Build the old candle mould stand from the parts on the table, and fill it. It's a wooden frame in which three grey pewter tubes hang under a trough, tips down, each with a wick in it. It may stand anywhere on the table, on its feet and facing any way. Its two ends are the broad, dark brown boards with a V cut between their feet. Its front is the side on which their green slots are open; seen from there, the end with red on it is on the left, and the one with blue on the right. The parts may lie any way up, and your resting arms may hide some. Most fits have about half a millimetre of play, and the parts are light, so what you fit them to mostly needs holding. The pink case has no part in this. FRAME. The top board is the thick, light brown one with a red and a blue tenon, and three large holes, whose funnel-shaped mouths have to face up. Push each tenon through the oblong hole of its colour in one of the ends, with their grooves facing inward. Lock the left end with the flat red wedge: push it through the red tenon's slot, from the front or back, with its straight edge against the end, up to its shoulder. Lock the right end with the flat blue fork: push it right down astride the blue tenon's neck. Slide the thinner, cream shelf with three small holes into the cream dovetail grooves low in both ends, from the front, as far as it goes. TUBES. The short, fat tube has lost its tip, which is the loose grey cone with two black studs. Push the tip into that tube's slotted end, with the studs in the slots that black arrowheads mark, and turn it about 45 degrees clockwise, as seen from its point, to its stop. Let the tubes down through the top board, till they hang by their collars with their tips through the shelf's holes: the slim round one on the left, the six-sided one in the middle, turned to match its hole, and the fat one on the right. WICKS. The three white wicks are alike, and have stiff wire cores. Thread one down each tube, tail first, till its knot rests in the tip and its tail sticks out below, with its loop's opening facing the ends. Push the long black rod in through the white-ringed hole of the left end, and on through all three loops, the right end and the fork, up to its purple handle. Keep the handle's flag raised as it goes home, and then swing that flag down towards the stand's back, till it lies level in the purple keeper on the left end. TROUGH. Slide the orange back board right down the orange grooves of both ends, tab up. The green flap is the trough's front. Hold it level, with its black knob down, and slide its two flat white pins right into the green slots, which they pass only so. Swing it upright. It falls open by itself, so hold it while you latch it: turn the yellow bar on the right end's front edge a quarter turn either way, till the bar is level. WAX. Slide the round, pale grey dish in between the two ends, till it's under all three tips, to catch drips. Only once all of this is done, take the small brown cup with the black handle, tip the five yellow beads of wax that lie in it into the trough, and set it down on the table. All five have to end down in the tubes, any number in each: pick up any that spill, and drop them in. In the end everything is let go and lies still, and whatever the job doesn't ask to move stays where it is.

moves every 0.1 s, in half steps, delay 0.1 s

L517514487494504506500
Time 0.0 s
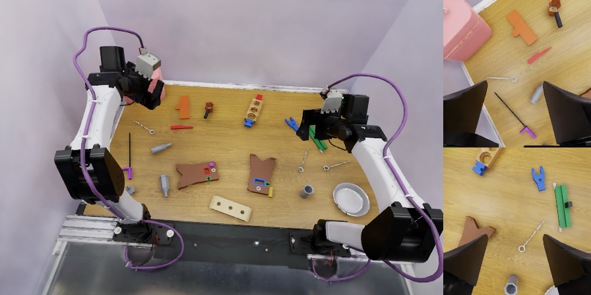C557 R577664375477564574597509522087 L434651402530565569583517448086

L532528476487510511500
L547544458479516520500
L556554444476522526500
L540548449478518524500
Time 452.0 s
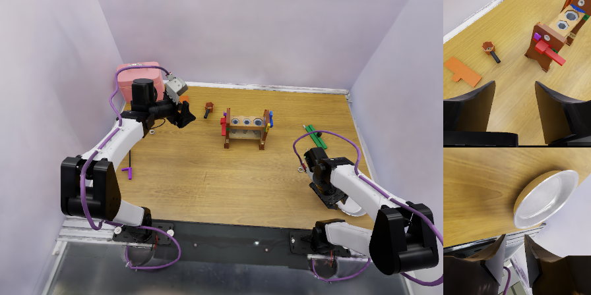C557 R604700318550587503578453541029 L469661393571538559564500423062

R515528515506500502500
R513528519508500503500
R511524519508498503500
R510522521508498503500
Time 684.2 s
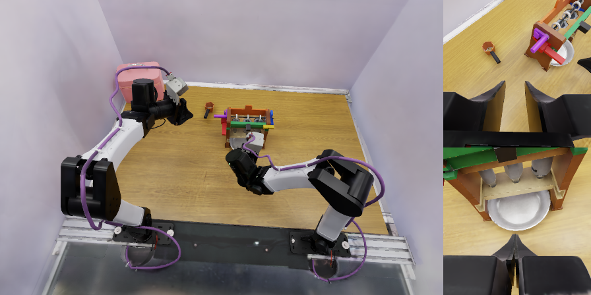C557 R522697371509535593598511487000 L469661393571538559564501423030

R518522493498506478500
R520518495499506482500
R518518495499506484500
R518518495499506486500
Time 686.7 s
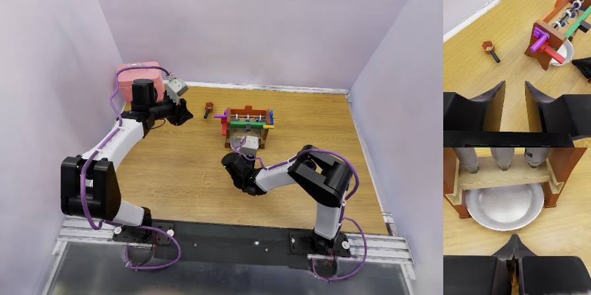C557 R526705374518534592598496482000 L469662393571539559564500423030

R488496533501494508500
R490496529501494508500
R490498529501494508500
R492498529501494508500
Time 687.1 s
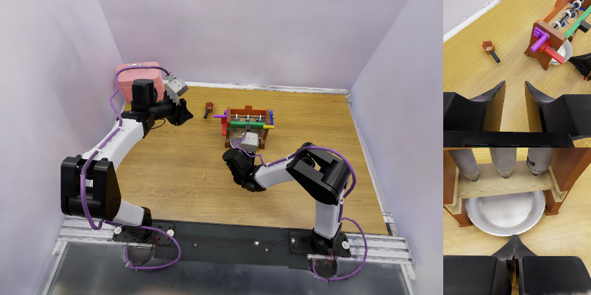C557 R526705377518534592598496482000 L469662393571539559564500423030

R492498531501496508500
R492496525501496508500
R489496519501494510500
R489496513501494510500
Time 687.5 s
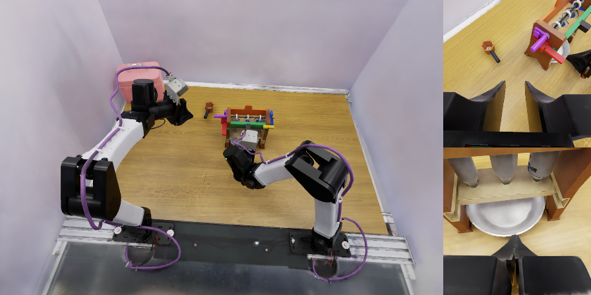C557 R526705380518535592598496482000 L469662393571539559564500423030

R491498511501494508500
R493498511501496508500
R493498511501496508500
R493498509501496508500
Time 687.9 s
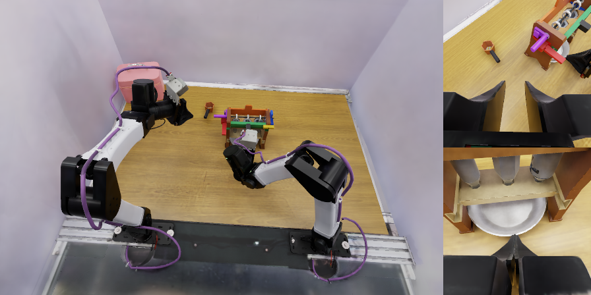C557 R525705380517535592599497483000 L469662393571539559564500423030

R494498506502498506500
R496498502
hold
hold
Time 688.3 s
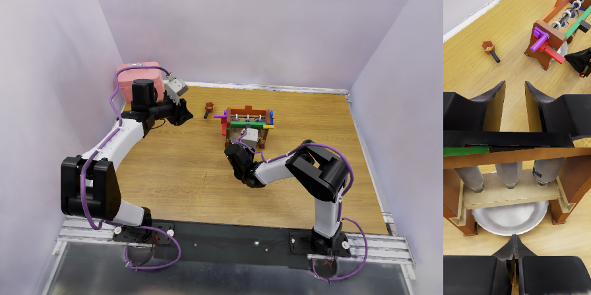C557 R524705381515535593599500484000 L469662393571539559564500423030

R502504498
R502504498
R504504498
R504504498
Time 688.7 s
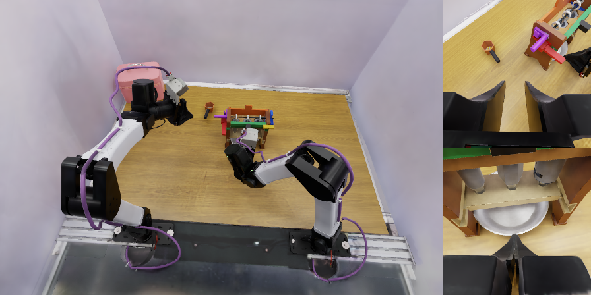C557 R524705381515534593599501484000 L469662393571539559564500423030

R504502498
R504502498
R504502498
R502502498
R502502498
R502502498
R502502498
R502502498
R504502498
R502502498
R502502498
R499494492
R497488486498498498500
R499480482
R499468480
R490454479500498506500
R484446479501498508500
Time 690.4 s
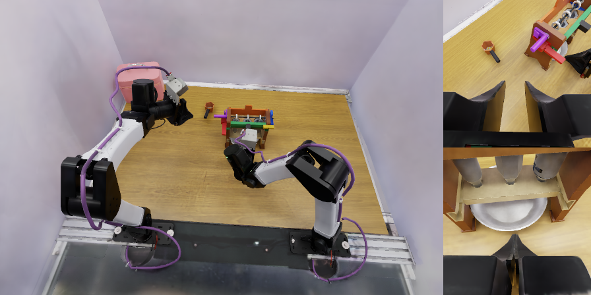C557 R525705380515536592599497485000 L469662393571538559564500423030

R461444485491494517500
R435446491482488523500
R417444496474484530500
R411444495470482534500
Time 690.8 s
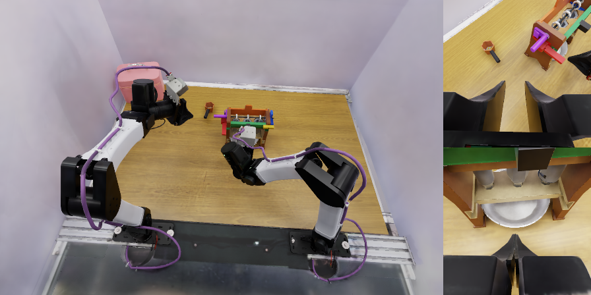C557 R520700378511541591599500488000 L469662393571538559564500423030

R424454482466482531500
R434460475466482529500
R443460468466484527500
R447454468466486529500
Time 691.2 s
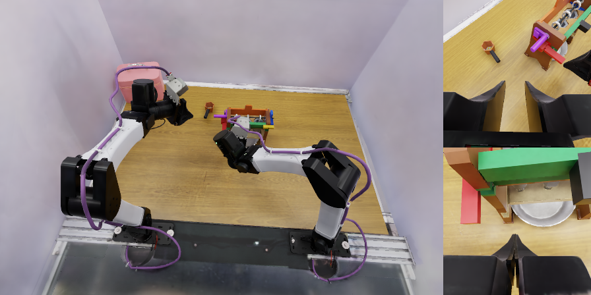C557 R510695378500554584599509494000 L469662393571538559564500423030

R449444468468490528500
R453438467468490530500
R464444481476494526500
R477456492481496519500
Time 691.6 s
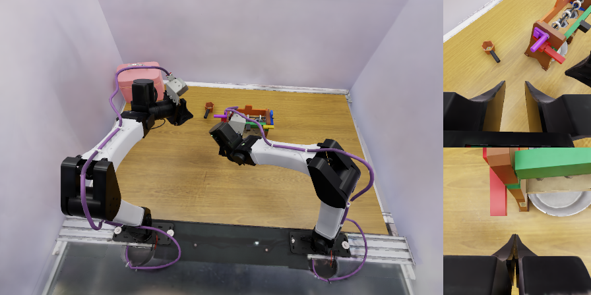C557 R504692375491566575598517497000 L469662393571538559564500423030

R486462503489498517500
R491466513493500515500
R491470517495500512500
R487468519495500512500
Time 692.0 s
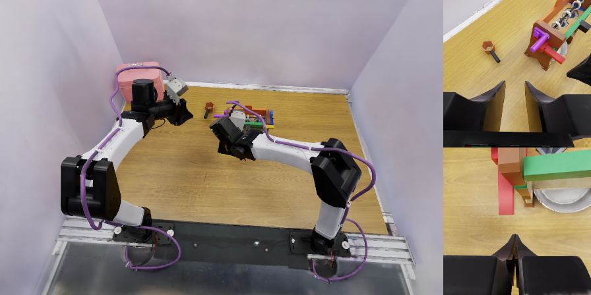C557 R503690375487570571598521497000 L469662393571538559564500423030

R485472517497500512500
R487480511497498510500
R490490505497498508500
R490490505496498506500
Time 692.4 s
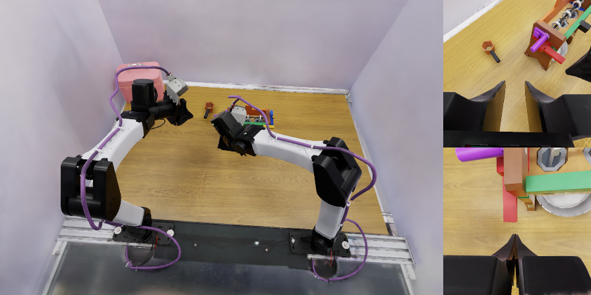C557 R502687377486570570597523497000 L469662393571538559564500423030

R490490505498500506500
R490488505498500506500
R490488505500500506500
R492488505
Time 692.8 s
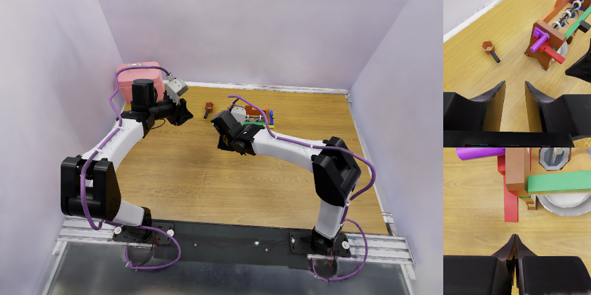C557 R501687377485571569597524497000 L469662393571539559564500423030

R496494502
R498496502
hold
hold
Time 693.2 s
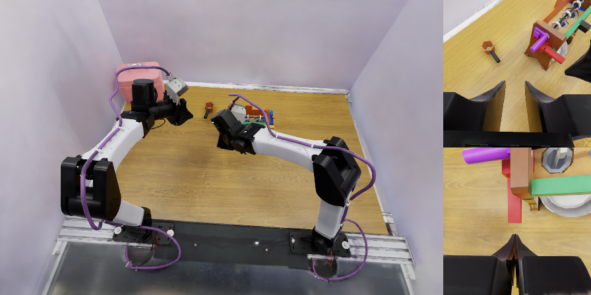C557 R501686377484570569597525497000 L469662393571539559564500423030

R500498506
R501498512
R501498518
R501500520
R501502514
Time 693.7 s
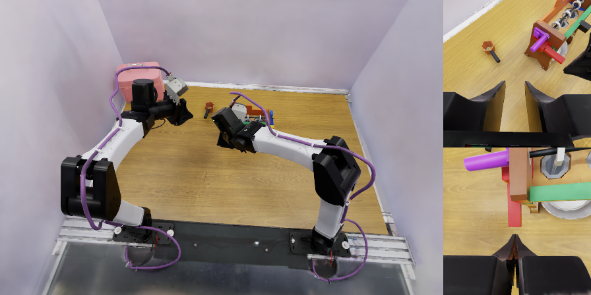C557 R501685379484570569596526496000 L469662393571539559564500423030

R499502510
R499502508
R499502508
R501504510
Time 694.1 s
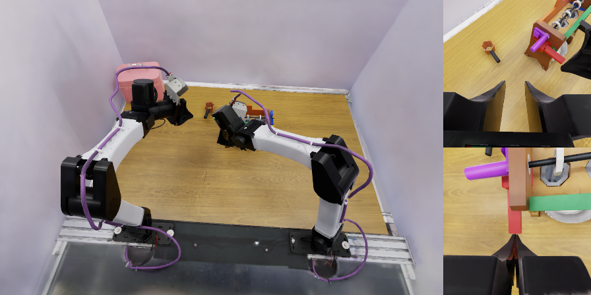C557 R501685381483570569596527496000 L469662393571539559564500423030

R501504510
R501502510
R501502510
R503502510
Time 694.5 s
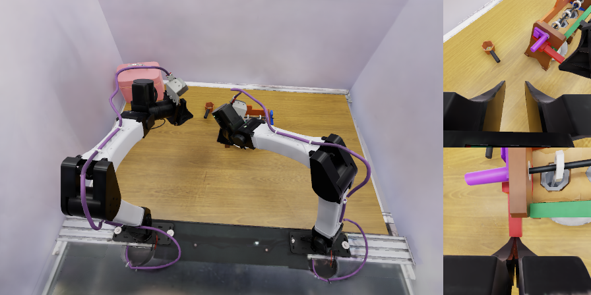C557 R501686382483570569596528495000 L469662393571539559564500423030

R503502508
R503502508
R503500508
R503500508
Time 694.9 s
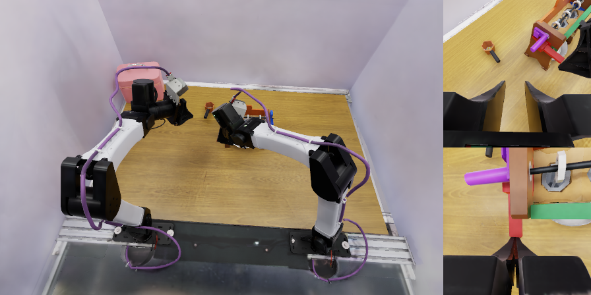C557 R501686382483571569596527496000 L469662393571539559564500423030

R503500508
R503500508
R502500506
R502500506
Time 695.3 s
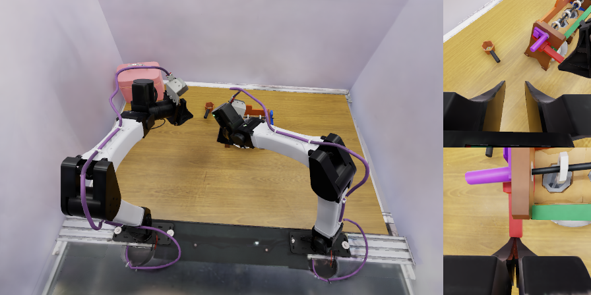C557 R501686382483571569597526497000 L469662393571539559564500423030

R502498506
R502498506
R500498504
R500498504
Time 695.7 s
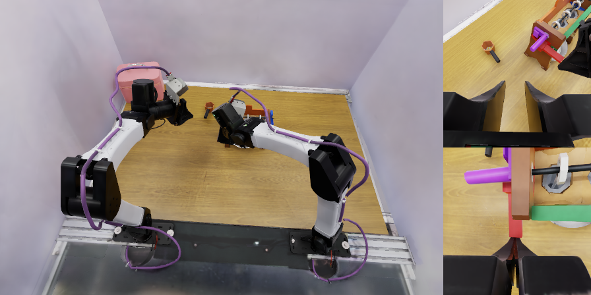C557 R501686383483571569597525498000 L469662393571539559564500423030

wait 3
R497498492 L507518520502492502500
R495498480 L515536537502484504500
R496500472 L520556555506474504500
R495500464 L527572568506468502500
R499500464 L523566564506468498500
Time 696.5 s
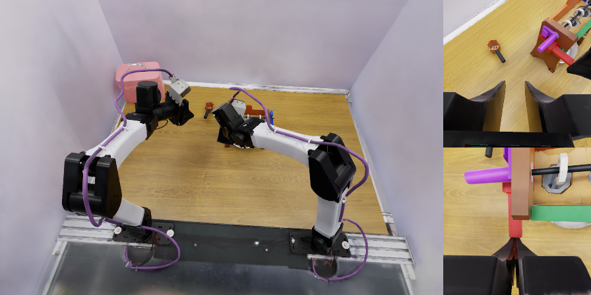C557 R501686383483571569597525497000 L470667396566539564569504428030

R511480465500498500500 L519558569512460495500
R520460468500494502500 L519550571519454491500
R520456470500492502500 L518532557517462491500
R530440478500488502500 L515528547517464489500
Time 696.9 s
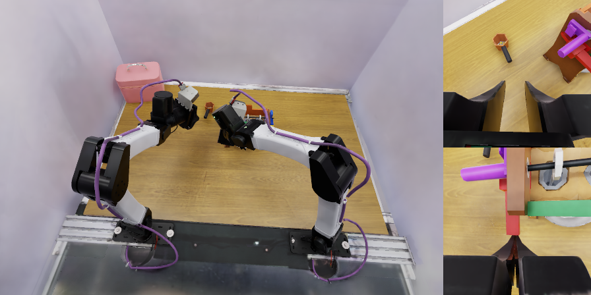C557 R502685382484569570597526497000 L473679403554539574579506439030

R543436483498482500500 L509514541519462487500
R553434486496478498500 L511516539521462484500
R541446479496478496500 L514516529515470485500
R536440473498476496500 L512518523515470483500
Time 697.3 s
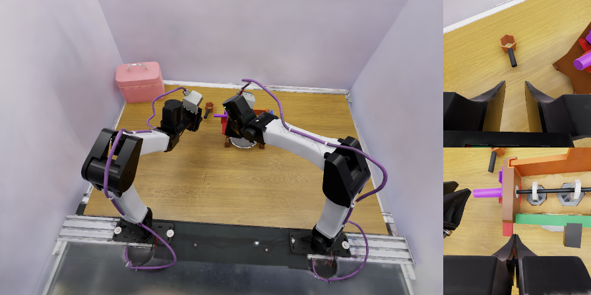C557 R508676385481567572596527500000 L475685407543534584587507452030

R532434472500472498500 L508512521519468481500
R540422477500470498500 L511518517520466478500
R533428480500474500500 L509516513515472483500
R534422477504474500500 L510518529513476483500
